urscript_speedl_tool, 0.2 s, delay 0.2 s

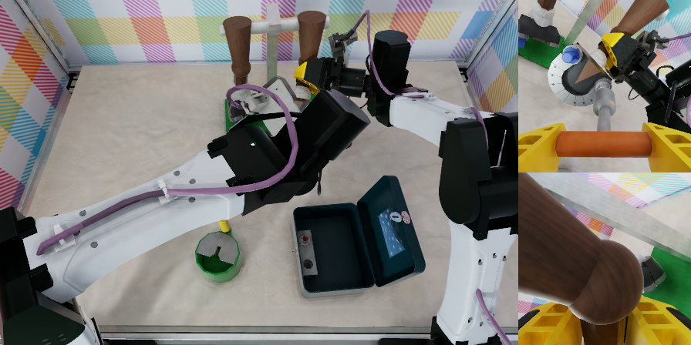R 76 525 530, -94 14 31, 25 89 38, 29. L 69 449 343, 19 55 81, 75 -62 24, 64. Camera 701, -2 87 49, 100 2 0

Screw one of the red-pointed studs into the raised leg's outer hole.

speedl(in_tool([0.000, 0.000, 0.000, 0.00, 0.00, 0.00]), a=5) # right
rq_move(255) # right
speedl(in_tool([0.002, -0.005, 0.036, -0.01, 0.00, 0.02]), a=5) # left
rq_move(92) # left
